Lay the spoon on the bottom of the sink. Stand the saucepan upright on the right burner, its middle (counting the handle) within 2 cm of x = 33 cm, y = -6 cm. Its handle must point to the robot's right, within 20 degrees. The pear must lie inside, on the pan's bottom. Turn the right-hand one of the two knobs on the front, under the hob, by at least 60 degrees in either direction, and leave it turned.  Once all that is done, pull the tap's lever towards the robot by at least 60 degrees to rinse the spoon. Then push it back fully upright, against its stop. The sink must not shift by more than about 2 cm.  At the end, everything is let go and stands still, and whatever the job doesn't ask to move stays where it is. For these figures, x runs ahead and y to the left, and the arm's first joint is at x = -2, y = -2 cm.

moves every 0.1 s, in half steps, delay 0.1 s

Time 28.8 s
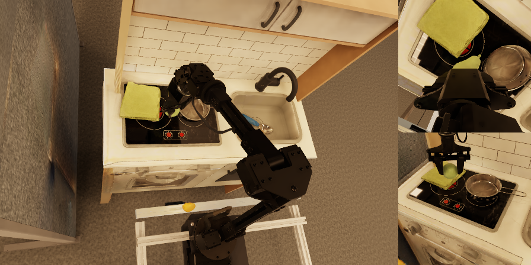C560 R538656334497600499422497438038

R558508533499530494500
R550508527501524496500
R548514529500524497490
R549520532500526497490
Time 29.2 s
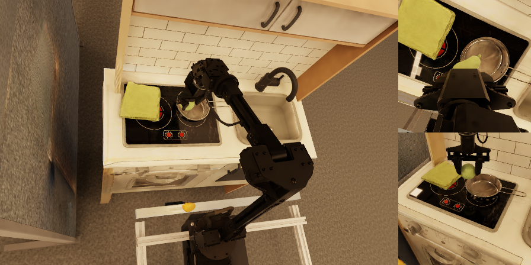C560 R546656340499600501412500452038

R546520529501522496504
R528532513500514497500
R510538503
R505540496496502499490
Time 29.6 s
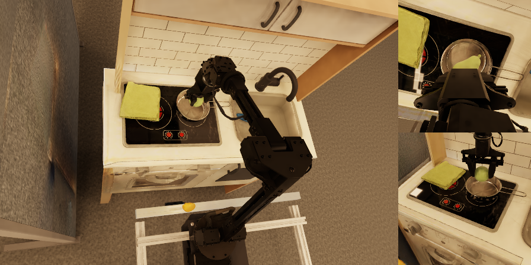C560 R552659344501600503408502461038

R505534494
R506532492494502501504
R506530492
R506524492
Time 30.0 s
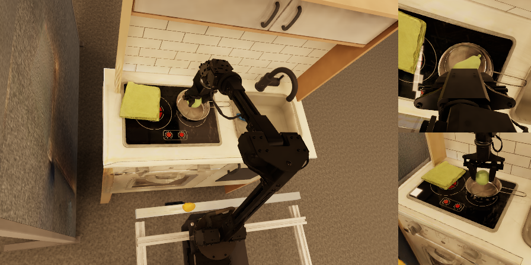C560 R552662345501600503408502461038

R504524491
R503526492
R506528492
R504524491
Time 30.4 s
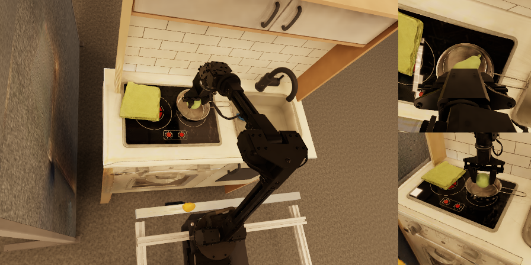C560 R552665345501600503408502461038

R503518492496500499514
R503514492497500500510
R503514492497500500505
R503514492
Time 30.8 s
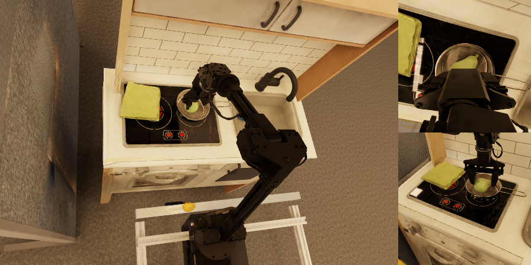C560 R552666345501600503408502462047

R503514492
R502510494
R502506497
hold
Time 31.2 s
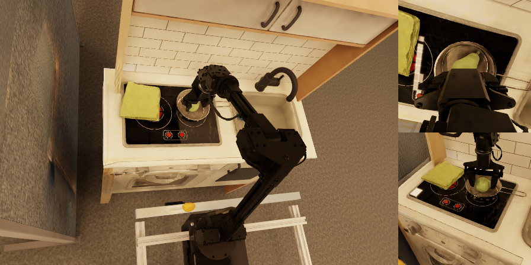C560 R553667344501600502408502462047

hold
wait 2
R500450500502502501509
R500402497503502502509
R502408477515508504506
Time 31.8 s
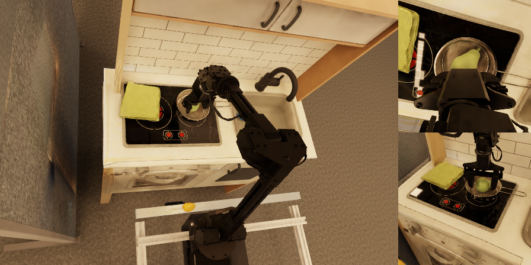C560 R553665342502600498408501462052

R504432461528516506500
R504458451522516507500
R506478442517514508500
R506486435518512506500
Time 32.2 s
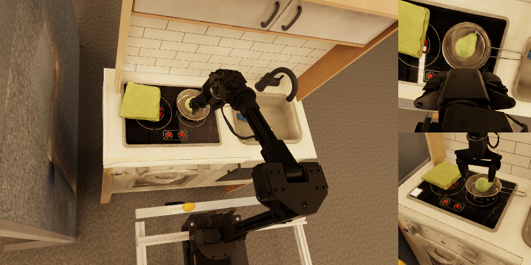C560 R554653335499599511405502470055

R510490427518512506500
R508492429521512508500
R511496428521512508500
R509496434520512507500
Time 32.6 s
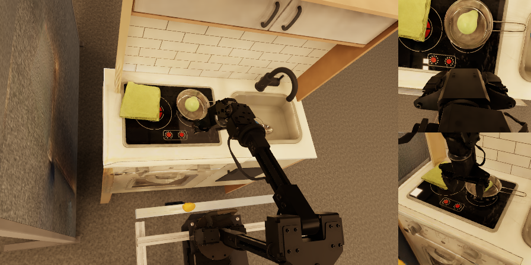C560 R556653319495597524402501478055

R510504437525510506500
R510512437530510507500
R509516442524508505500
R508528453520506503500
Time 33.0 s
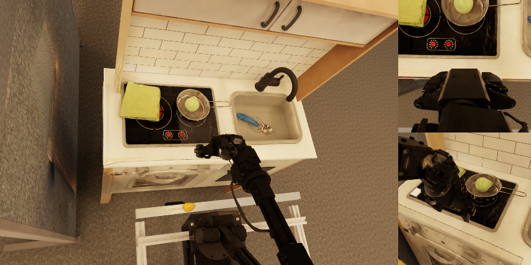C560 R559656306493592539401499486055

R506544459516506502500
R505556456513506502500
R502560471508502499500
R498564479501500496500
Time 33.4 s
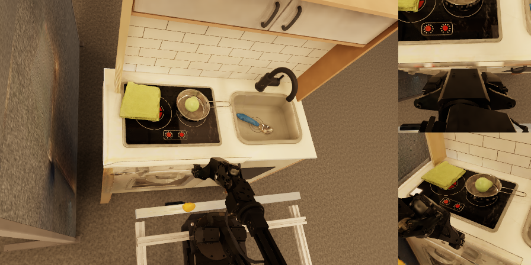C560 R560666300494586551400499490055

R498562489493496490500
R500558490489494484500
R502550497491494476500
R504544501492494467500
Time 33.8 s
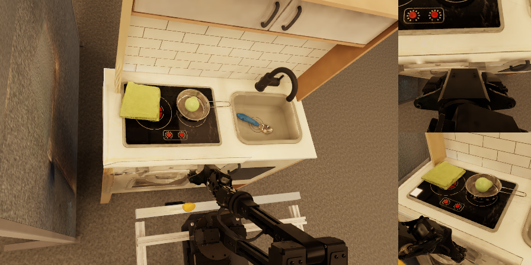C560 R561676300502587550401508492055

R509536502493494462500
R510530503496490462500
R512526507499492462500
R512522514500492463500
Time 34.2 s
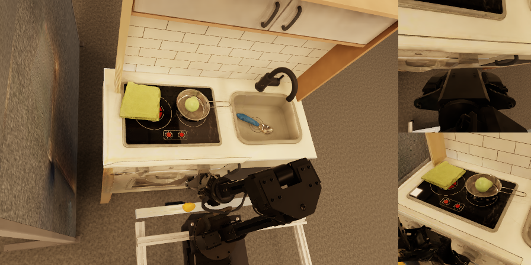C560 R566684299528584547407536491055

R508520519504492465500
R507518520507492470500
R501514516506494479500
R498512516506496485500
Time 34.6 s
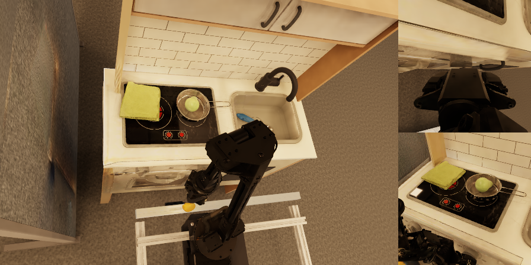C560 R570687301544574550418557488055

R494510518507494490500
R494510518507494490500
R493510520509494492500
R491510518509496492500
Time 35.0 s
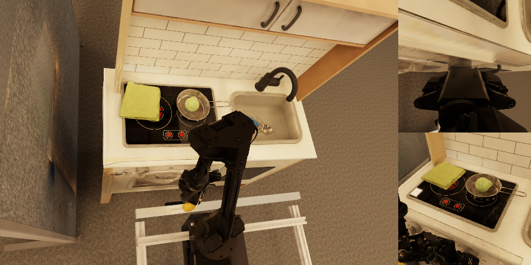C560 R570688303548569554423563489055

R492508517508496493500
R492506511506496499500
R492504507
R491502508
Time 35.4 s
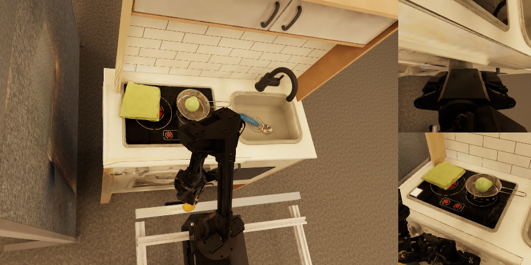C560 R571689305551565556426567491055

R491502508
R491502508
R491500508
R492500507
R495500504
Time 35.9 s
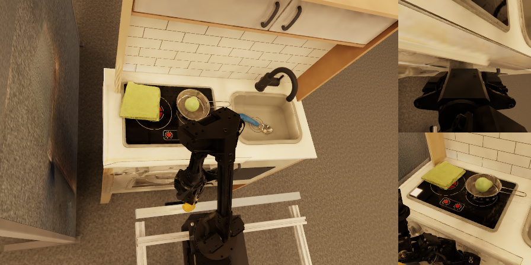C560 R570689305551565557426566491055

R496500502
hold
hold
R499500502500500500473
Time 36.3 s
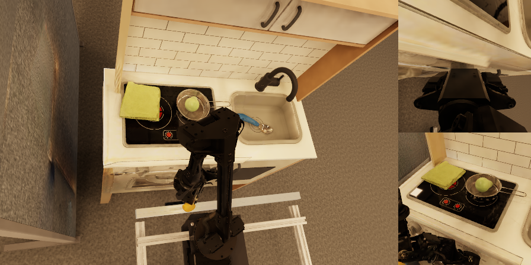C560 R570689305550565557426566490055

R499500502500500500473
R500500500500500500483
R502498501501502498491
R503498500501502498491
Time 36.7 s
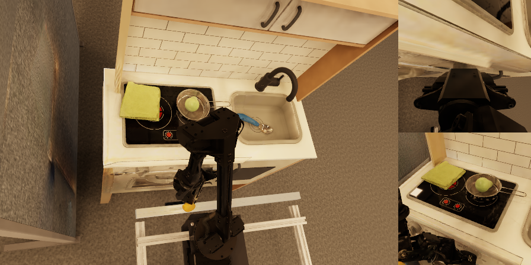C560 R569690306549566558425565489038

R503498500501502498491
R501500498496502515490
R502500497493504532490
R502500497493504540490
R501500496493504540490
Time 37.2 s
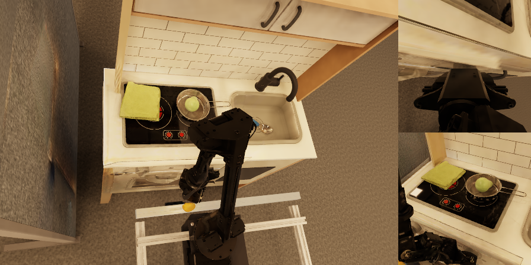C560 R569690306541572556418556488038

R501500496494502541490
R501500496494504541490
R504500495493506540490
R502500497494504538490
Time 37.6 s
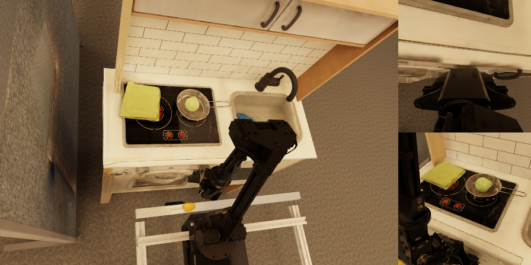C560 R569690305519583553406530486038

R504498501494506538490
R504500501494506538490
R503498502494504538490
R504500501494504538490
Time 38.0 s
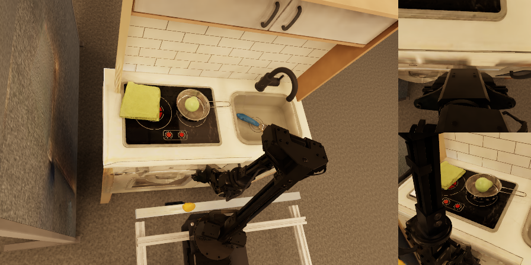C560 R568690305493587549401499486038

R503502500494504538490
R501504496494504538490
R501500498494504538490
R502498501496504539490
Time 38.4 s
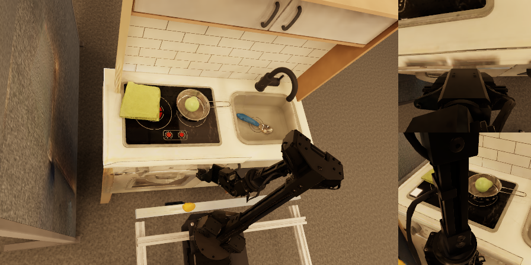C560 R567690305470584545405473487038

R500498503497504540490
R502500501497504540490
R502500501498504523490
R499498502504500511490
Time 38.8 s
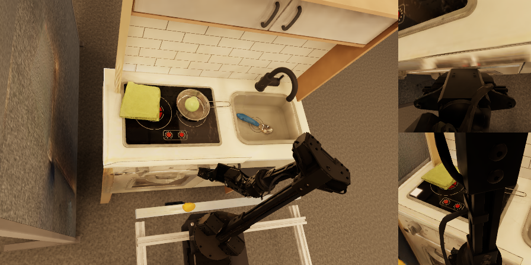C560 R567690305455580541411455490038

R500500500500500500490
R500500500500500500490
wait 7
R500500500500500503519
R500500500500500503519
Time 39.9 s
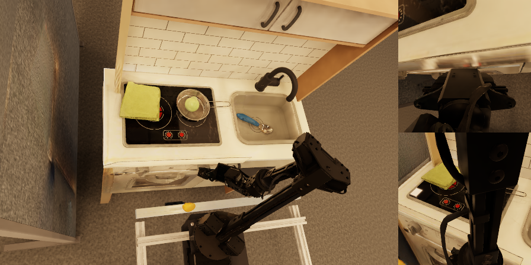C560 R567689306454579541412455489042

R501502498500500500514
R502504497
R502502497
hold
